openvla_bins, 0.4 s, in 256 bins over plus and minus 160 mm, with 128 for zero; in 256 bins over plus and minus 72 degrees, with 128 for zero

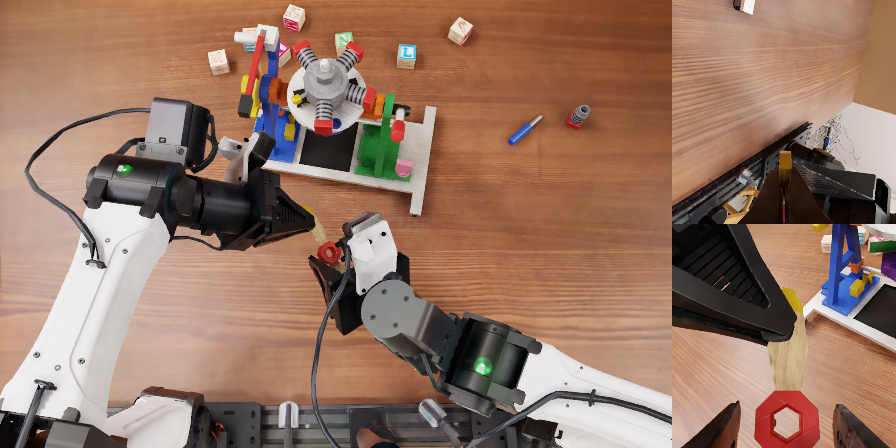R -7 40 702, -58 -48 65, 81 -44 40, 45. L -39 -2 697, 81 13 57, 57 -34 -75, 4. Camera 886, -1 -30 -95

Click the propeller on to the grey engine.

128 128 129 128 128 128 34 128 128 128 128 128 128 0
